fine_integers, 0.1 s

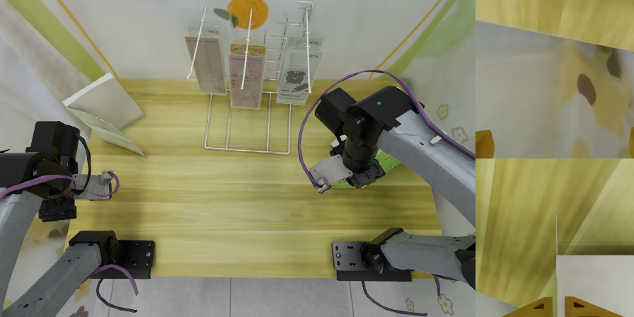R 172 -249 153, -12 -22 -97, 91 36 -20, 2. L 130 411 154, 6 47 -88, -98 -14 -14, 69. Camera 3 0 749, 33 2 -94, 1 -100 -2
17247,-24917,15300,17188,25754,-3984,178,13002,41136,15358,-20721,17329,3754,6909

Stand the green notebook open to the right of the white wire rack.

17091,-26289,15883,16640,25741,-3667,0,13006,41136,15357,-20712,17328,3746,7016
